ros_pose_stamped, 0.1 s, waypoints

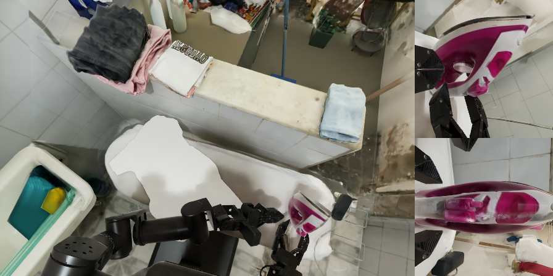R 285 -350 85, 96 -22 -18, -22 -98 0, 69. L 297 -259 136, 33 -87 -36, -87 -13 -48, 0. Camera 233 13 1012, 29 10 -95, 33 -94 0
right_pose: {position: {x: 0.2851, y: -0.3496, z: 0.0853}, orientation: {x: 0.764, y: -0.085, z: 0.636, w: 0.070}}
right_gripper: {position: 0.0685}
left_pose: {position: {x: 0.2973, y: -0.2594, z: 0.1360}, orientation: {x: 0.529, y: -0.631, z: 0.536, w: 0.188}}
left_gripper: {position: 0.0000}

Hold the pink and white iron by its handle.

right_pose: {position: {x: 0.2924, y: -0.3523, z: 0.0850}, orientation: {x: 0.762, y: -0.086, z: 0.638, w: 0.069}}
right_gripper: {position: 0.0000}
left_pose: {position: {x: 0.2969, y: -0.2597, z: 0.1362}, orientation: {x: 0.529, y: -0.631, z: 0.535, w: 0.189}}
